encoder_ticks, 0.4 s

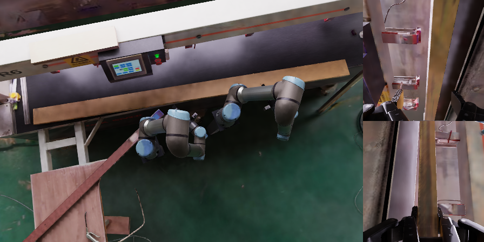R joints -43 -59 124 -67 -51 -90, 102 -644 50, 99 14 -1, 1 3 100, 29. L joints -27 -60 128 -70 -48 -270, 209 24 47, 94 35 -2, -1 -3 -100, 74. Camera -140 110 1701, 14 -6 -99, -38 -92 0
1563,1373,3462,1288,1467,1023,29,1743,1368,3505,1256,1507,-1024,74

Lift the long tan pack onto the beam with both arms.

1579,1388,3424,1313,1484,1022,0,1746,1373,3508,1248,1511,-1024,66
